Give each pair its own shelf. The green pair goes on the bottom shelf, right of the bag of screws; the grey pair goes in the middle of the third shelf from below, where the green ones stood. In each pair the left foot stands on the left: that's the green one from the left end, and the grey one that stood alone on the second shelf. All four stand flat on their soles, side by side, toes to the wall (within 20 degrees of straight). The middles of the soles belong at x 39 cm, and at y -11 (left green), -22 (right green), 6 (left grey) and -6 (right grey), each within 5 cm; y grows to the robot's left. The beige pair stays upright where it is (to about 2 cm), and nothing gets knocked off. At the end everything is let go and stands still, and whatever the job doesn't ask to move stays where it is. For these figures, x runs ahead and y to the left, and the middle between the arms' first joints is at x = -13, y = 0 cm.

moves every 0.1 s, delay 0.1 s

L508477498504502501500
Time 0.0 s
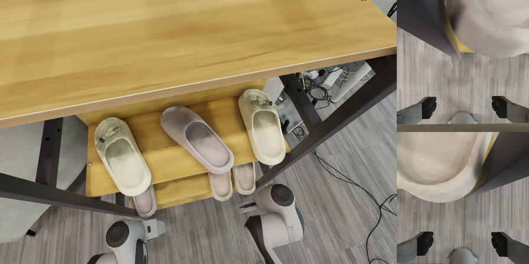C563 R564728275500600502598499522078e589645161 L441733247501600499597500525078e468646133

L515454496508504502500
L521439492510505502500
L520445491508504501500
L521451497508504501500
L524449500508504501500
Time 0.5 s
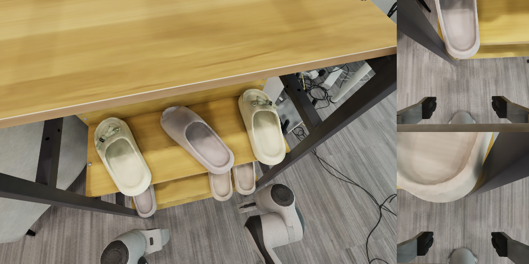C563 R564728275500600502598499522078e589645161 L450706245498599516599500517078e469654119

L528449501509504501500
L530451502508504501500
L532454506508503501500
L534455507508502501500
L536457509509502500500
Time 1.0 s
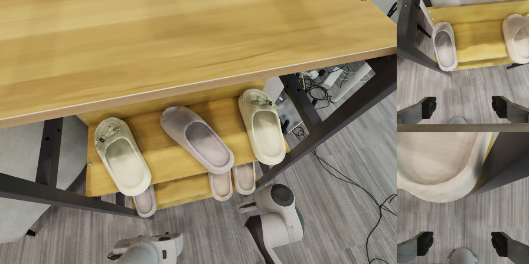C563 R564728275500600502598499522078e589645161 L466680247497594533599500510078e469658114

L537458510508502500500
L536457511508502500500
L536456512508502500500
L536456511508502500500
L537457510508502501500
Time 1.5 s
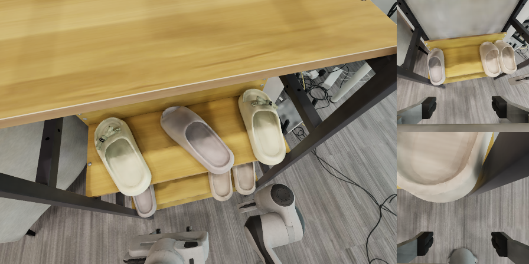C563 R564728275500600502598499522078e589645161 L486656252498587548600499506078e470656117

L537457511508503501500
L536457511508502500500
L535457514508502500500
L536457515508502501500
L536459520509501501500
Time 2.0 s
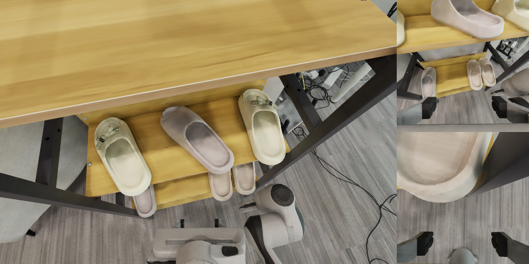C563 R564728275500600502598499522078e589645161 L505633258501578562600499500078e472650126

L535461525509500500500
L529470528507500500500
L523477528505499500500
L519482528505499499500
L518485528505499500500
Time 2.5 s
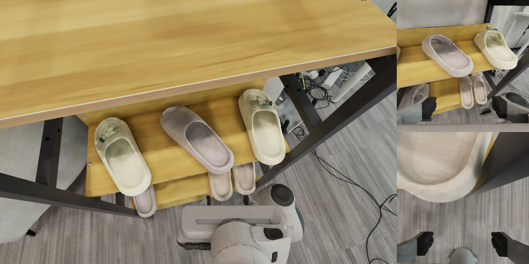C563 R564728275500600502598499522078e589645161 L520618271501569572600499500078e477644140

L515490531505498500500
L514491532504498499500
L514493533504498499500
L513493533504498499500
L512495531504498499500
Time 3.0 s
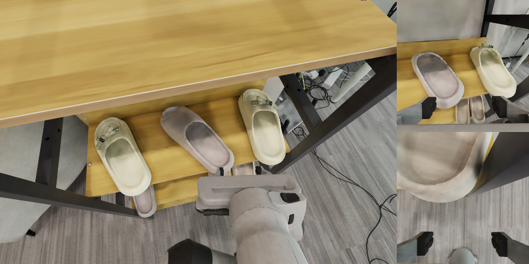C563 R564728275500600502598499522078e589645161 L527614288499563578600497503078e478641155

L509495526503498499500
L507496520
L505497511
L504498509501499500500
L504497509
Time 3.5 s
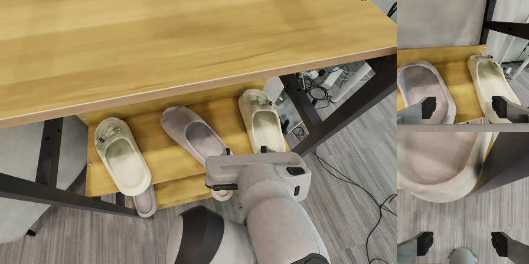C563 R564728275500600502598499522078e589645161 L530612297498561580600497505078e478640166

L505498511502499499500
L502499510
L502499508
L504498507
L503498508501499500500
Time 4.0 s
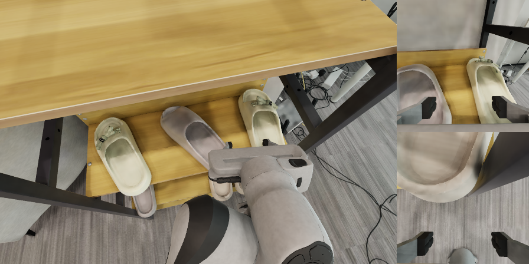C563 R564728275500600502598499522078e589645161 L532612301498559581600496506078e477640170

L502498508
L502499504
hold
hold
hold
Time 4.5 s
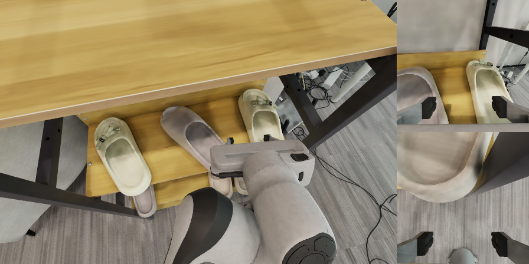C563 R564728275500600502598499522078e589645161 L533611303497558581600496506078e475640175

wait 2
L500509512
L500517524
L501522531
L501519529
L502513520
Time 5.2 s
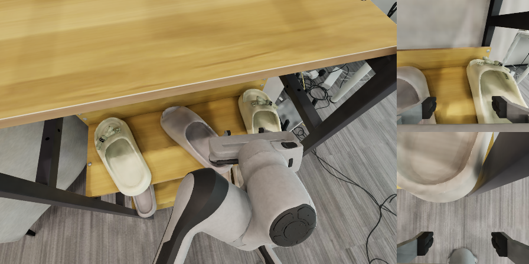C563 R564728275500600502598499522078e589645161 L532619314497559581600496507078e472640183

L503509515
L502509513
L502509513
L501506508500500500460
L501501502500500500460
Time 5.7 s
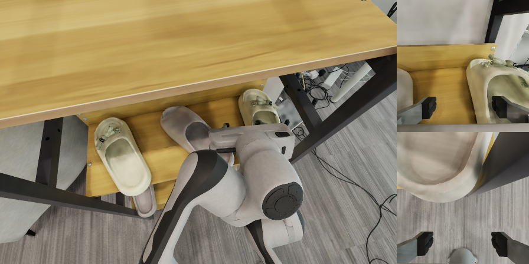C563 R564728275500600502598499522078e589645161 L533624321497558581600495507061e468642191

L501499498500500500460
L501500498500500500461
L500501499500500500483
L500501499500500500494
L500501500500500500494
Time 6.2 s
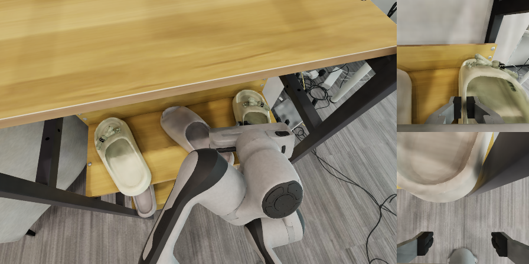C563 R564728275500600502598499522078e589645161 L533624321497558581600495507007e468642192

L500501500500500500494
L499495498
L499489496
L496483489
L495483483
L495490488
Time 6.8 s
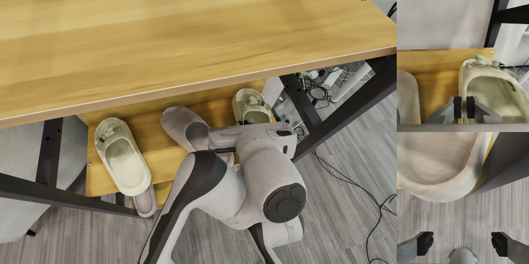C563 R564728275500600502598499522078e589645161 L531618317497558581600495507006e468642191

L499498496
L501504503
L500501502
hold
hold
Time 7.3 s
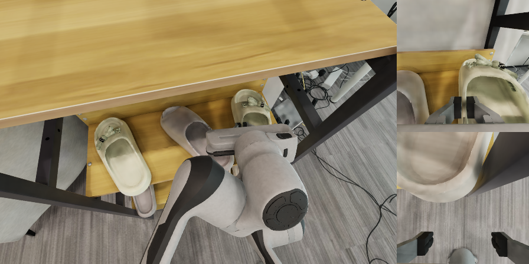C563 R564728275500600502598499522078e589645161 L531617316497558581600495507006e470641186

hold
hold
L501498485
L502496471
L502495462
L503497463
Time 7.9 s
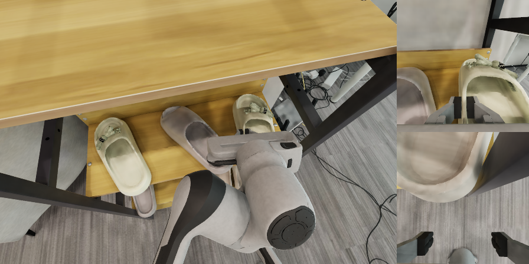C563 R564728275500600502598499522078e589645161 L532615306497558581600496507006e475640175

L499499468500499500494
L498498469
L500499466
L498499465499499500494
L495500466
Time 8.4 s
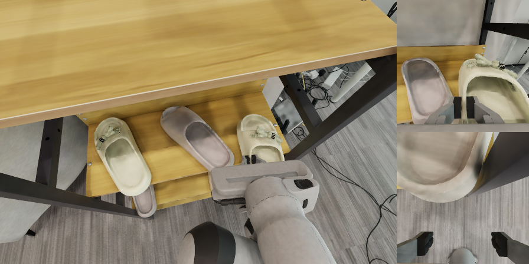C563 R564728275500600502598499522078e589645161 L532614288495558581600496509006e481642155

L495501466499499500494
L494502466499499500494
L493502466498498500494
L492502466
L492502467499499500494
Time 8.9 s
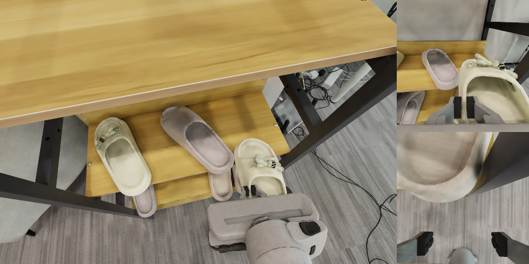C563 R564728275500600502598499522078e589645161 L529613269493560580599496512006e482646139

L492504467499498500494
L492504467
L488507469498498500494
L484510471497498499494
R502486497502500501500 L480516477495497499494
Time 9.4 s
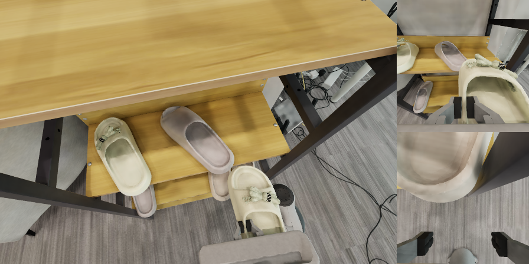C563 R564728275500600502598499522078e590646159 L523616252490562577599496516006e480652126

R503472493504500501500 L479519481495498499494
R505464490505500501500 L477523487495498500494
R505467490505501501500 L476524490495498499494
R504470493505501501500 L477527493494497499494
R504468492504500501500 L479527493494498499494
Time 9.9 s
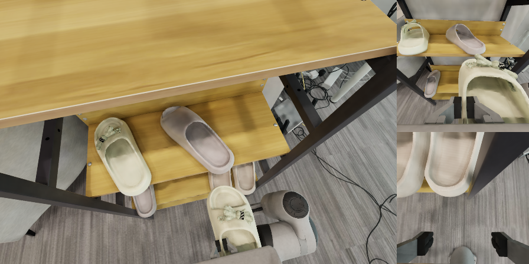C563 R566712271498599512598499521078e592652149 L511627245488570570598496522006e476657117

R502467492504499502500 L482530494495498500494
R501468494504499502500 L484531495496499499494
R498468495505499502500 L488534498496499499494
R497468495505498502500 L490534500496500499494
R495467495504498502495 L493534501497500500494
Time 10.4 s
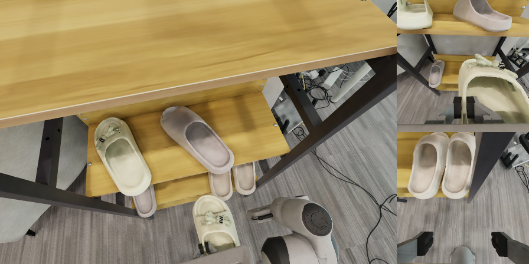C563 R566696269495598520597500523078e594657143 L503642243487576563597496525006e474661112

R495468495504498502495 L494534501497500499494
R493467497504497501500 L495535501
R493468497504497501500 L496535502497500499494
R492467497504497502495 L497535502
R492467498505497502495 L497534502497500500494
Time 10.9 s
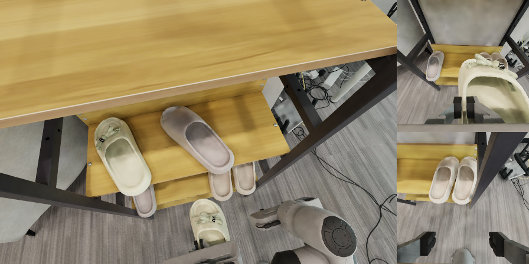C563 R563676267490595529596501528069e596660141 L500662244488581558597497525006e471665108

R492468497505497502495 L496535502497500499494
R492468497504497502500 L496535502497500499494
R493468498504497502500 L497534502498500499494
R493467498504497502500 L498535502498500500494
R492468499504497502495 L500535502498501500494
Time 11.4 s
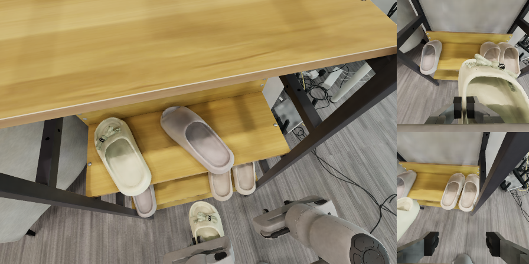C563 R559660266486592537595502532063e597659141 L498679245489584554597497525006e470666106

R492468498504497501495 L501535503498501499494
R492468498504496501500 L503535503499502499494
R492467498504496502500 L504534505
R491467499504497502495 L506535505500502500494
R491468500504497502495 L507534506500502500494
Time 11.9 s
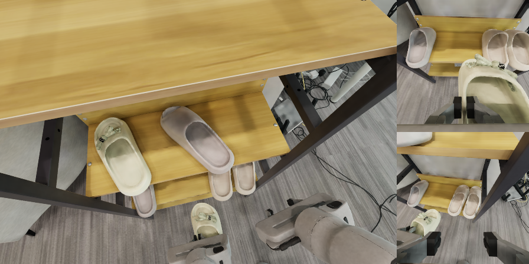C563 R555641265480587545592501539055e598657145 L499699246491585552597497523006e468665107

R488469502504496502495 L510534506500503500494
R487469504504496502500 L511533506501504500494
R484471507503496503495 L513533506501504500494
R481472509503495503500 L513533506502503500494
R478476512503495503500 L514533506502503500494
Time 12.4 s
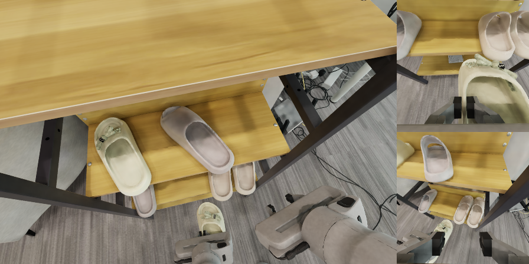C563 R548625267472582550589502546044e597652152 L505716249494585553599497516006e469660112

R477478513502495503500 L514532507502504500494
R475482516501495503500 L514532507502504500494
R475483517501494503500 L514532507502504500494
R473487519501494503500 L513533507502504500494
R473489519501495503500 L513532508502503500494
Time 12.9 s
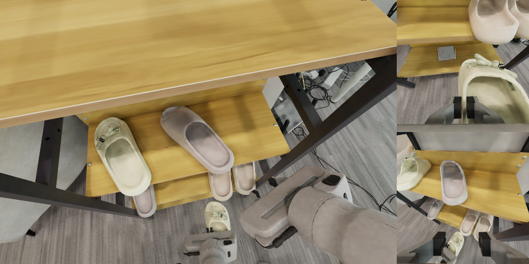C563 R536616274464579549584505554044e595646161 L512731252498583556600497509006e473652123

R473491520500495503500 L515530512503502500494
R473493521500495503500 L517528515504502501494
R473493521500495503500 L518525520505501501494
R473493521500495503500 L519522522506500500494
R473492520500494503500 L520519524506500500494
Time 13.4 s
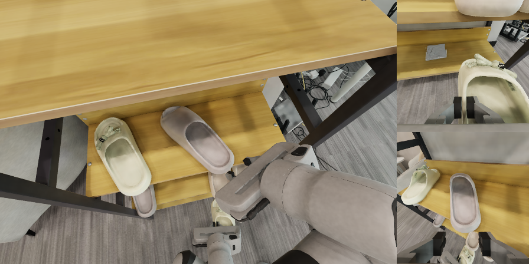C563 R520612286454576545578510562044e590641175 L521747260500578562600496505006e489649141

R473493520500494503500 L520518524506499500494
R476494519500495502500 L518516524506499501494
R480494516500496502500 L515514520505499501494
R484494512500497502500 L513512515504499500494
R491497506 L508506508
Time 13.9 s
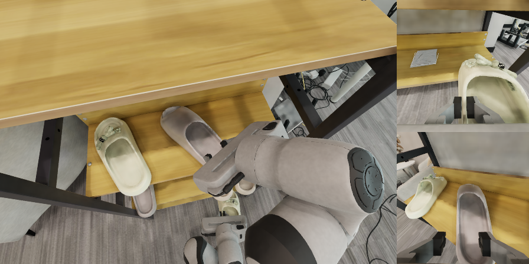C563 R509609294448574541572513568044e585638187 L529754271498572569600496506006e507655152

R493498506500498501500 L505505508502500500494
R492498506 L506505507502500500494
R491498508500498501500 L506506508
R492498507 L505505507502499500494
R494497505 L505504505
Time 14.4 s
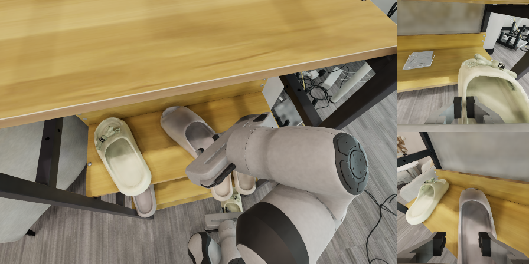C563 R505609297446574540570513570044e583638191 L531756274498570571600496507006e513659155

R494498504500499501500 L504505506502500500494
R494499504 L505504505
R494499505499498501500 L504504506502500500494
R496499503 L503503503
R498500502 L501502501
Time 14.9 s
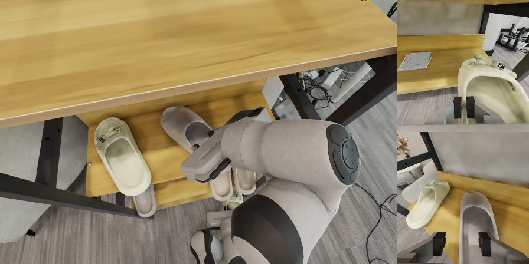C563 R502608299444573539568515571044e581638194 L533758277498568573600496507006e517662157

hold
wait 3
R492511505 L502504513502499500494
R483521510500501500500 L503508527503499500494
R478527515 L504511537505498501494
R479525514 L505511535505499500494
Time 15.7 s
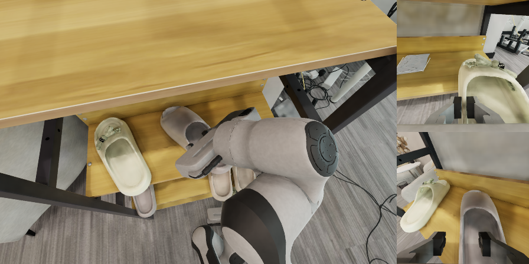C563 R496615303444573538569515571044e580638195 L534760286496565576600496508006e522667162

R486518509 L506510531504499500494
R490513507 L505510531504499500494
R491511506 L503507532503498500494
R490512507 L503507529
R493508504501501500460 L502506526501499500494
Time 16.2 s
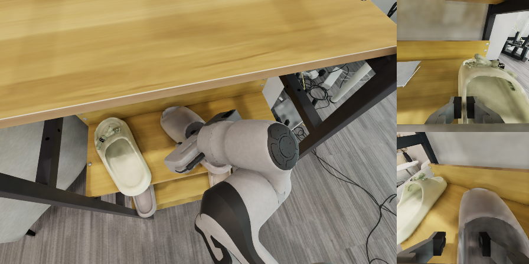C563 R490623307444573538569515571044e579638197 L536764302495560580599495510006e529677175

R498502501501501500460 L501504527
R502498499501501500473 L501506526501499501494
R501500499500501500494 L501507524
R500501500500500500494 L501509516
R500500500500500500494 L501510508
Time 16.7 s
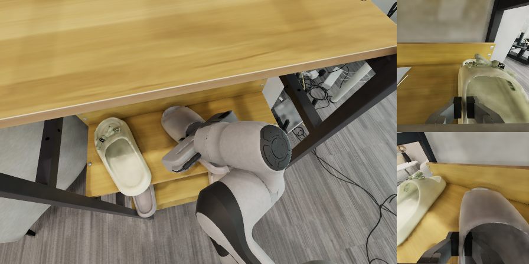C563 R490624307444573539569515571006e578638197 L535767314493559580599495512006e530682184

L501507502501500500515
L501502501501500500515
L500501500500500500514
hold
hold
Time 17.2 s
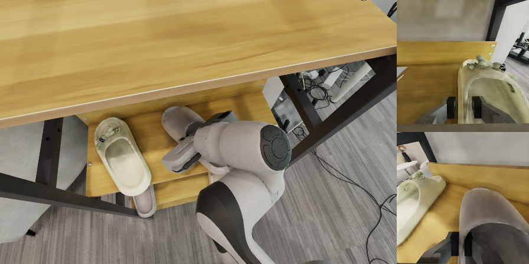C563 R490624307444573539569515571006e578638197 L536768314494559581599495511019e531684186

hold
hold
hold
R501494499
R501490497
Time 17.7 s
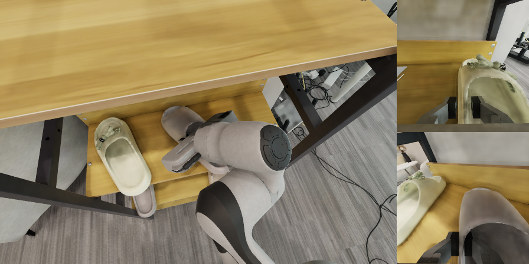C563 R490623307444573539569515571006e578638197 L536768314494559581599495511019e531684186

R501491497
R500494497
R500495497
R501493495
R502493495
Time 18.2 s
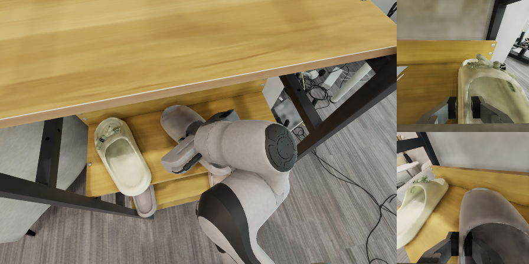C563 R490619305444573539569515571006e578638197 L536768314494559581599495511019e531683186

R502494496
R502494496
R501496497
R501498498
hold
